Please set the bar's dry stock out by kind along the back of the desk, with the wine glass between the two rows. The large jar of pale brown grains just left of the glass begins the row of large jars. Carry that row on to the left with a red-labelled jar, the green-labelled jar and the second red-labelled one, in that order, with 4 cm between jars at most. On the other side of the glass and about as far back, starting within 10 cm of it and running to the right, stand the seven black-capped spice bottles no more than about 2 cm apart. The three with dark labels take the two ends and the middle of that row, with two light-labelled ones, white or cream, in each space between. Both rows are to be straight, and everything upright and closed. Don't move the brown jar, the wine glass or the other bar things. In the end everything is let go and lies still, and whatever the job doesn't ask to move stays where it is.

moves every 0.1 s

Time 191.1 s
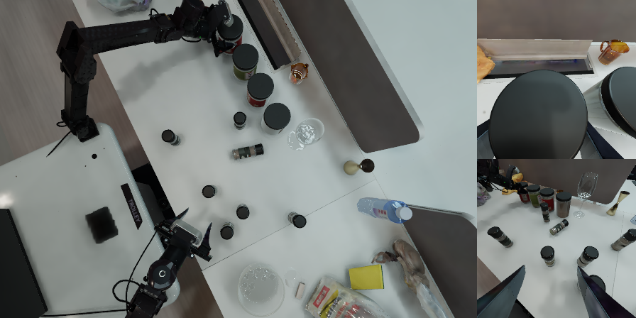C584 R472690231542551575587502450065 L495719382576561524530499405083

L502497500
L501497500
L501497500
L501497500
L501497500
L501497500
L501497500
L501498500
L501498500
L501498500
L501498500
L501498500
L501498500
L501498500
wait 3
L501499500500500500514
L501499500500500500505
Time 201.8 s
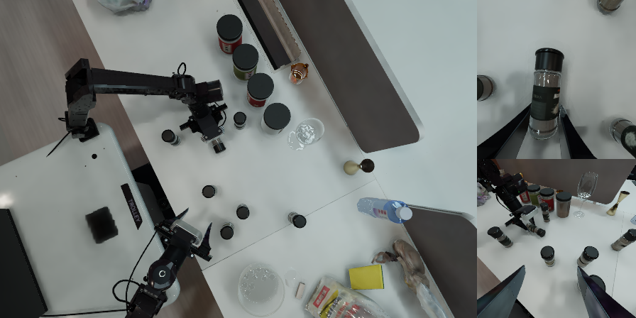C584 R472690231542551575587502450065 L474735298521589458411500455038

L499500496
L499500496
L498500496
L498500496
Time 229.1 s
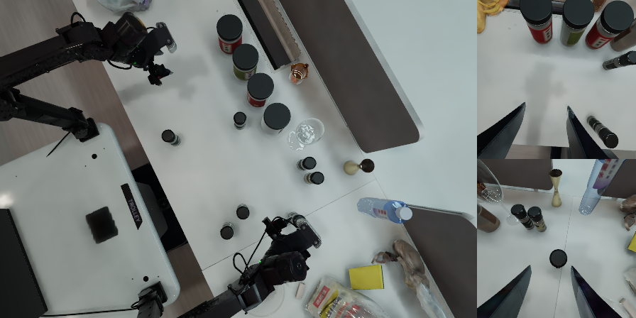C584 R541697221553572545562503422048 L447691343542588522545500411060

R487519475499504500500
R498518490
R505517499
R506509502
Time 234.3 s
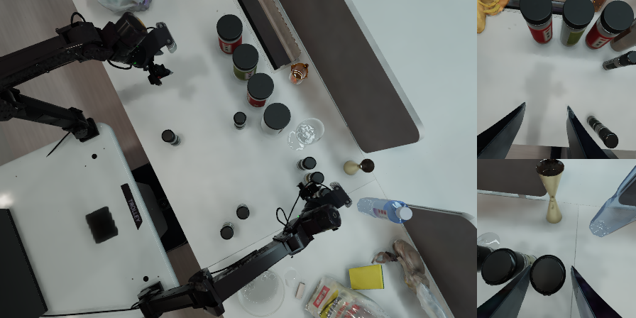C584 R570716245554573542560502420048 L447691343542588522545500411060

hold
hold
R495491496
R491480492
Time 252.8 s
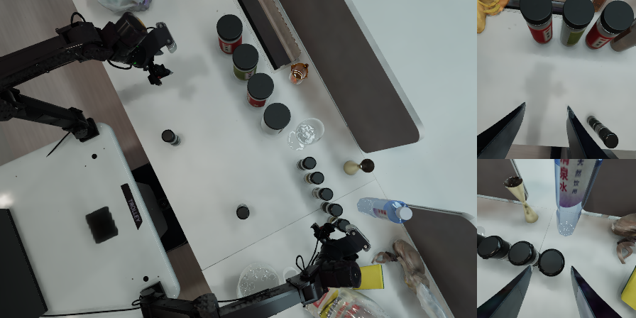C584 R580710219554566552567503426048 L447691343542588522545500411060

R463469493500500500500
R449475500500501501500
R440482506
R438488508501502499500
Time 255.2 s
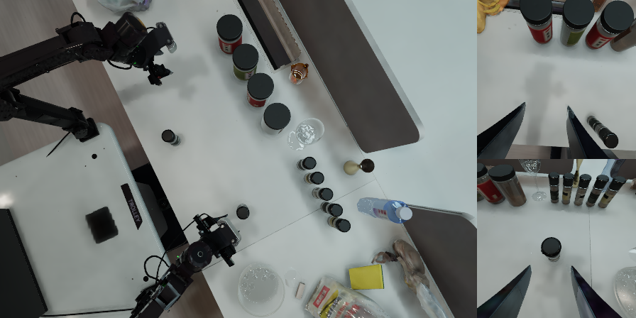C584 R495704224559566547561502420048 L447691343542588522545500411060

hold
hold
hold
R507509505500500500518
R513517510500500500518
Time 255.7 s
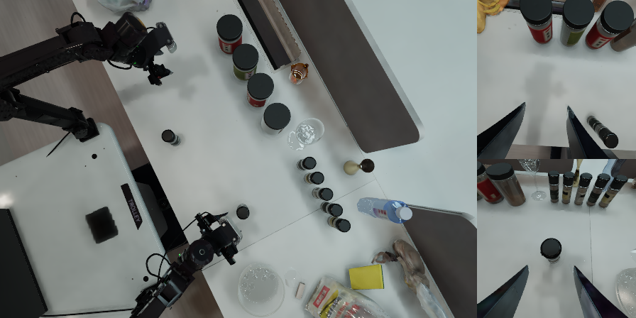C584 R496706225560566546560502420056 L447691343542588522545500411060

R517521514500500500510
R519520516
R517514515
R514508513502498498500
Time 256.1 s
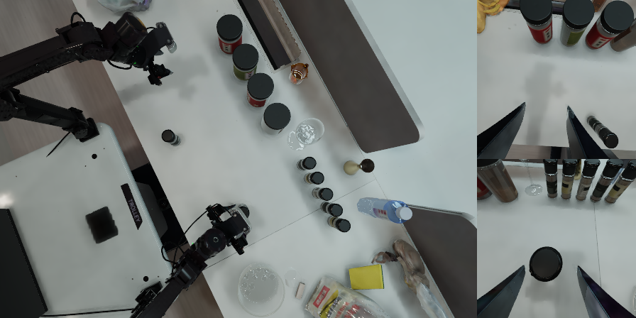C584 R503716229559567545559501419066 L447691343542588522545500411060

R508501508502498498500
R503498504
R501497502
R501498502
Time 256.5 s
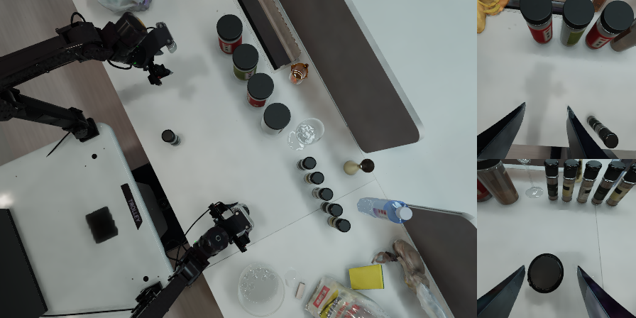C584 R504716230560566546560501420066 L447691343542588522545500411060

R501498502
hold
hold
hold
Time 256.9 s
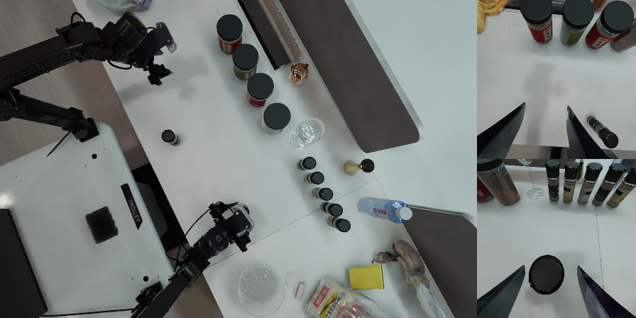C584 R504715231560565547560501420066 L447691343542588522545500411060

hold
R500500500500500500460
R500500500500500500460
R500500500500500500460
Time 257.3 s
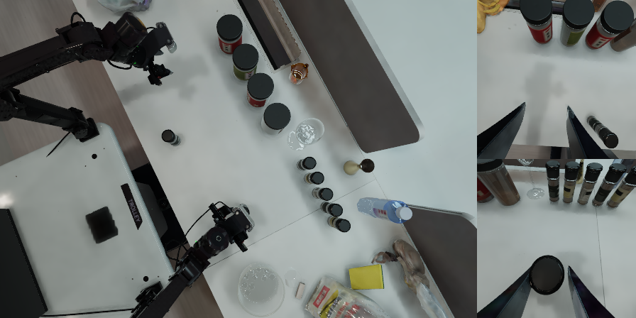C584 R504715231560565547561501420039 L447691343542588522545500411060

R500500500500500500461
R500500500500501500461
R500500500500500500461
R501491498
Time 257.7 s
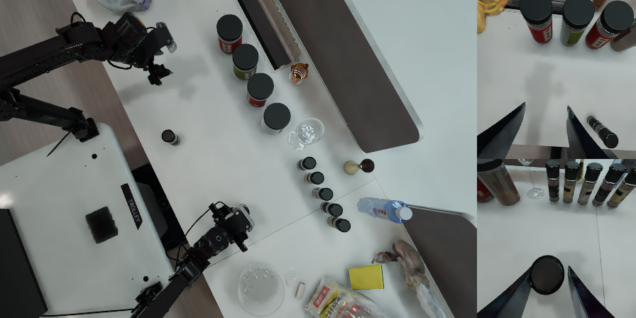C584 R504715231559566546561501420039 L447691343542588522545500411060

R503481497
R521478492500501500490
R538480489
R556488483500502500490
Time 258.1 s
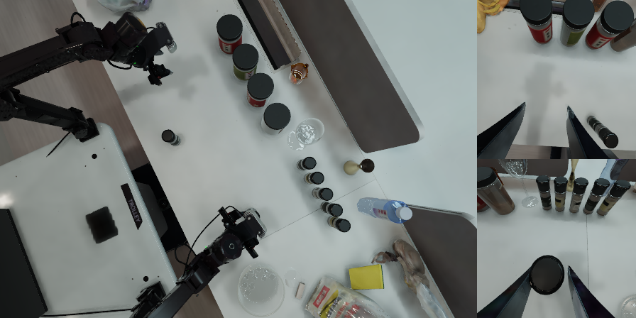C584 R515709227560566545559502419039 L447691343542588522545500411060

R563494481
R567495482501500500490
R568494482501500499490
R568495483501501499490
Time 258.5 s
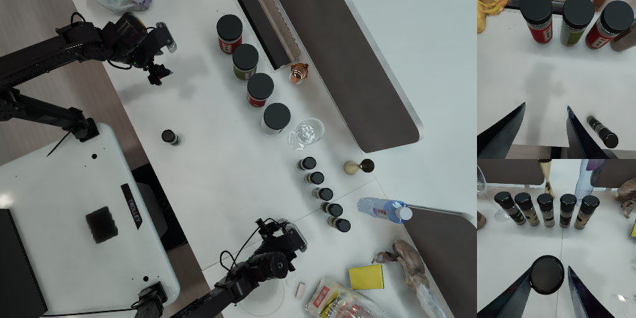C584 R542708218561566543556503417039 L447691343542588522545500411060

R567495484
R567496483500501500490
R566497483
R563498484500500500490
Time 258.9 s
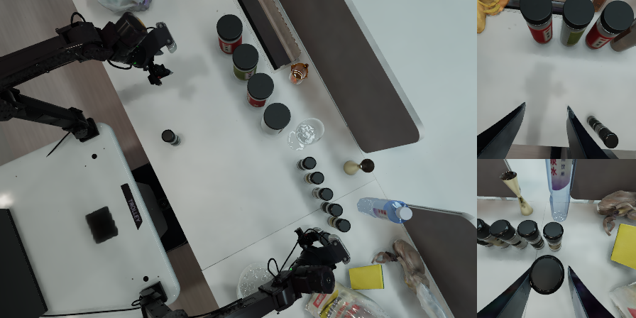C584 R570708211563566541553502415039 L447691343542588522545500411060

R560500486501500501490
R548502491
R535504495
R517509504
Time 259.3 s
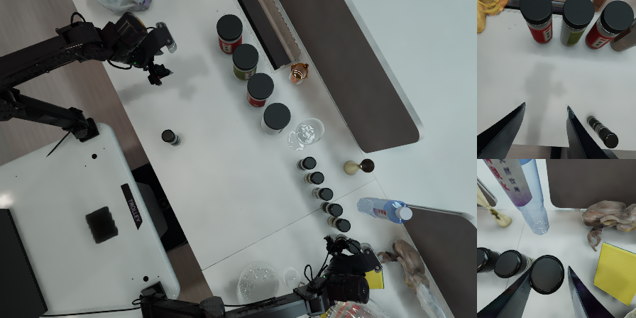C584 R589711206563567540552503414039 L447691343542588522545500411060

R505513509
R500511509
R500506507
R501501504
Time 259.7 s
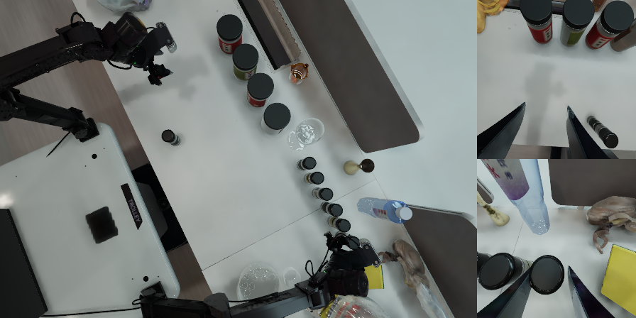C584 R590715208562567541553503415039 L447691343542588522545500411060

R499500503
R497500502
R497500501
R497500502
R497500502
R497500501
R497501501
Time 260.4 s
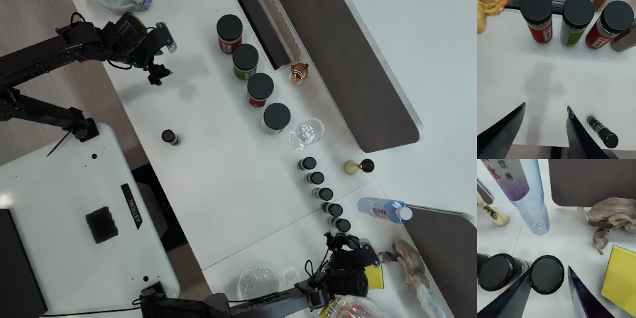C584 R590715208563566541553503415039 L447691343542588522545500411060

R498501501
R498500501
R498500501
R498501501
hold
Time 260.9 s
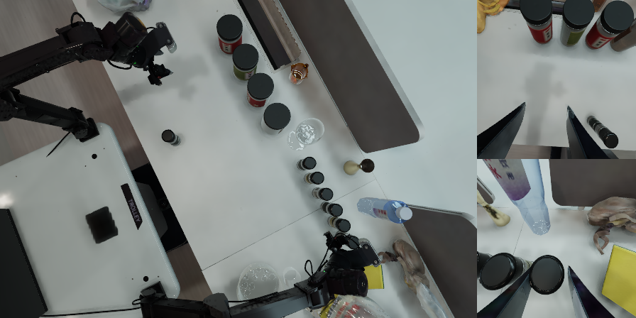C584 R590715208563566541553503415039 L447691343542588522545500411060

hold
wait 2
R500500500500500500514
R500500500500501500509
R500500500500501500507
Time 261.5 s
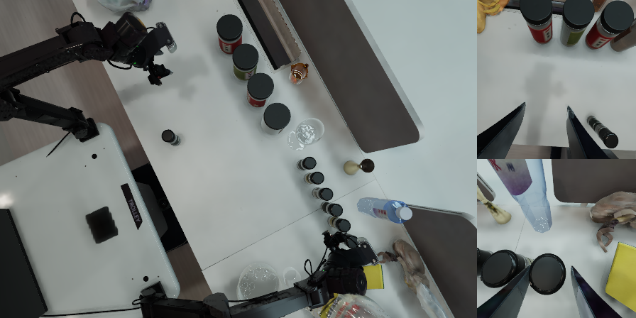C584 R588717209561568542553505416048 L447691343542588522545500411060

R503496499
R505495497500501497500
R505495497
R497486494
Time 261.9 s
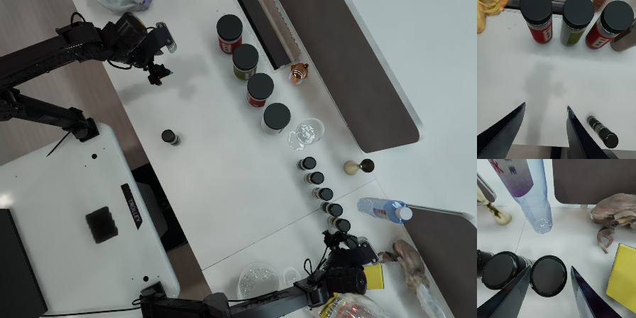C584 R588716209561567542553504416048 L447691343542588522545500411060

R490478491
R484469492499499499500
R480468493
R464477506499496501500
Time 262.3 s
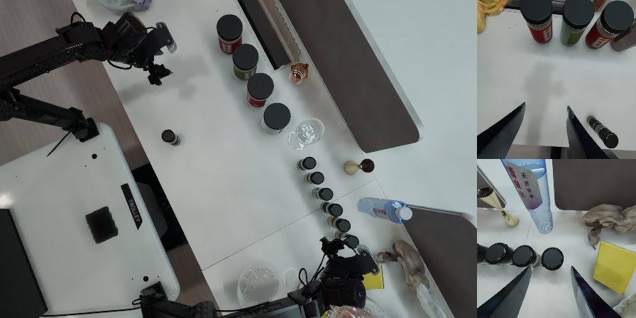C584 R582704206562566542553503415048 L447691343542588522545500411060

R452484519500494501500
R443491531500491500500
R441494535500491498500
R441498534500491498500
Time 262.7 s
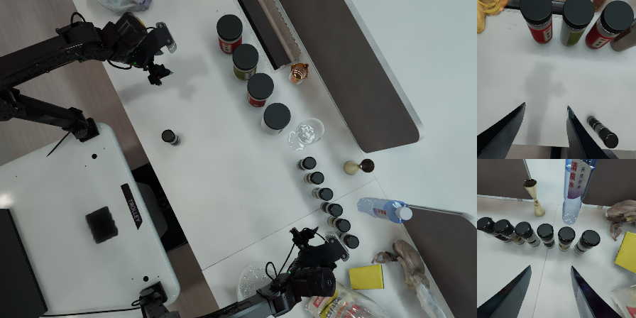C584 R559701217557567548562504422048 L447691343542588522545500411060

R442500533500491498500
R441501532500490499500
R441502532500490499500
R440502532500490499500
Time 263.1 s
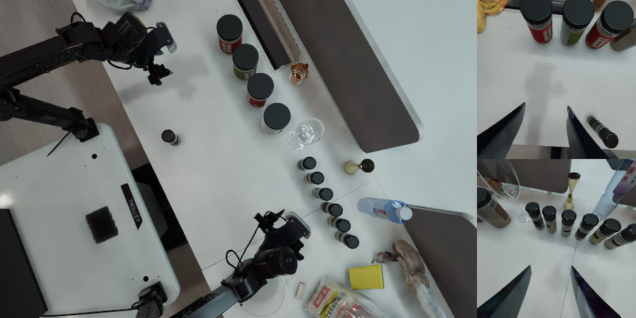C584 R538700229551566555572503430048 L447691343542588522545500411060

R440503532500489499500
R440502532501489500500
R440502531500489500500
R439502531500489500500
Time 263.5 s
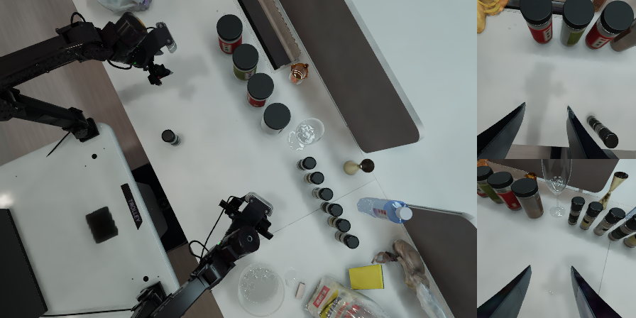C584 R511700244540566564583503444048 L447691343542588522545500411060

R439503531500490500500
R439503530500490500500
R439502530500490500500
R439502530500491500500
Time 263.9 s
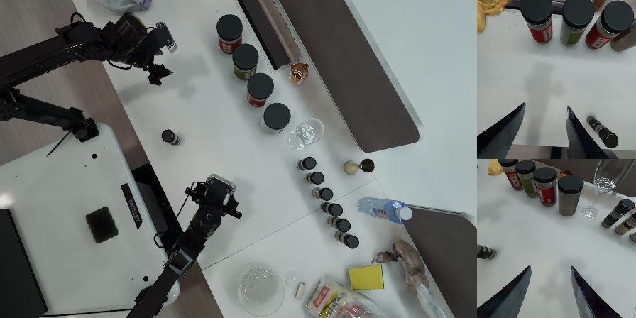C584 R486700256530566569591503458048 L447691343542588522545500411060

R438502530500491500500
R438502529499492500500
R439502529499492500500
R441503530499493500500
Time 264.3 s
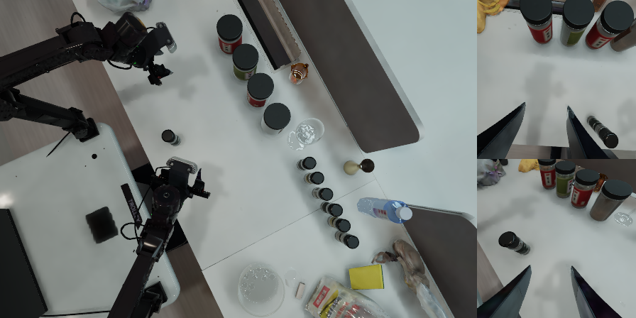C584 R461700269520565573596502471048 L447691343542588522545500411060

R442505530499495500500
R451506527499497500500
R460507525500498500500
R479511520
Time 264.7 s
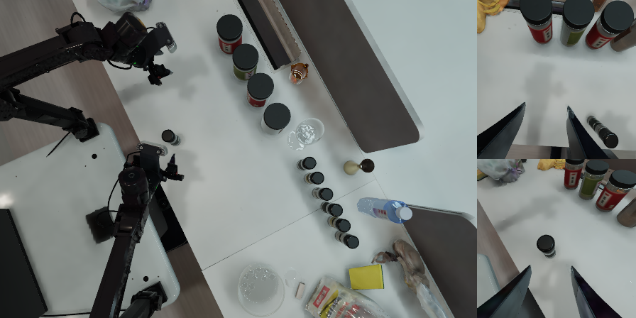C584 R442702279515566574597502478048 L447691343542588522545500411060

R490515517500500499500
R499511510
R500504505
R501500503
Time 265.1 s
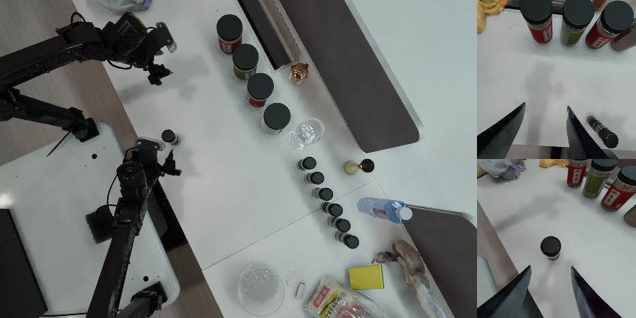C584 R441705281516566573597502478048 L447691343542588522545500411060

R501501503
R501501502
R500501502
R500502502
R500502501
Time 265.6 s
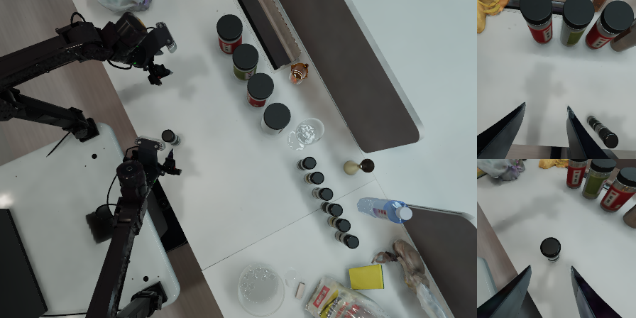C584 R441705282516566574597501477048 L447691343542588522545500411060

hold
hold
hold
R501509508500500500518
R503517516500500500518
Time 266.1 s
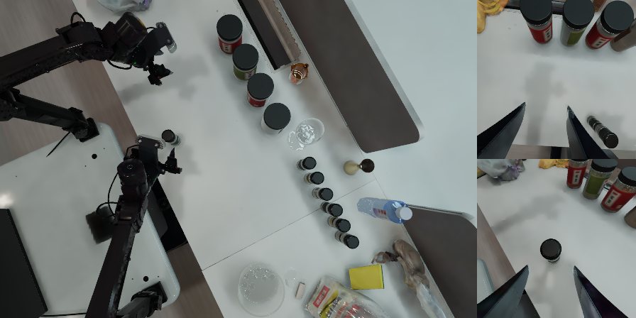C584 R441707284516566574597501477060 L447691343542588522545500411060

R505521521500500500510
R506520524
R504514521
R502511516
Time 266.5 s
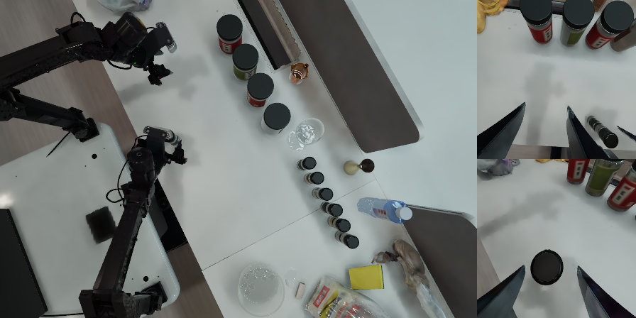C584 R443715292517566573597501476066 L447691343542588522545500411060

R501504508
R500501503
R500499501
hold
hold
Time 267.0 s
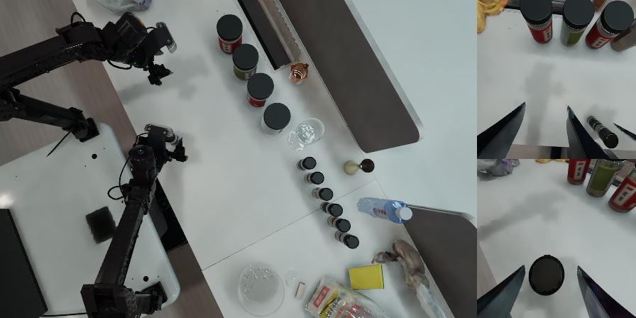C584 R444716293517566573597501476066 L447691343542588522545500411060

hold
hold
hold
hold
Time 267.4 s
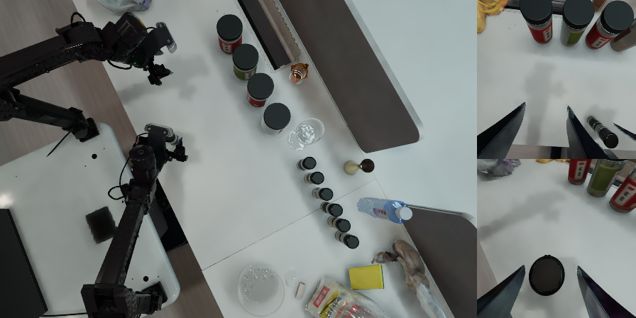C584 R444716293516566574597501477066 L447691343542588522545500411060

R500500500500499500460
R500500500500499500460
R500500500500500500460
R500500500500500500461
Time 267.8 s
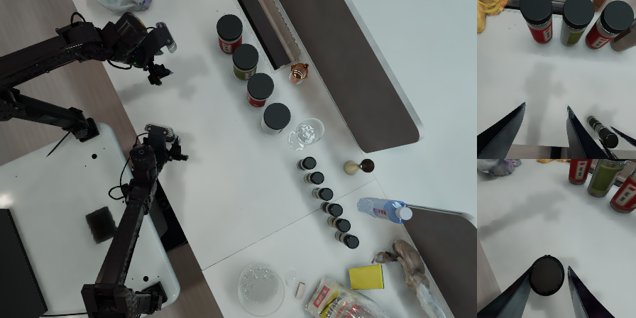C584 R444716293516566574597501478039 L447691343542588522545500411060

R500500500500500500462
R500500500500500500461
R502490498
R503480496
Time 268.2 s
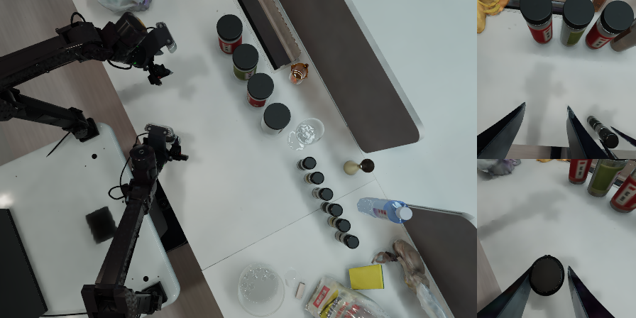C584 R444716293516566573597501478039 L447691343542588522545500411060

R518476486500503500490
R533474480502505500490
R549481471501508500490
R558489464500509500490
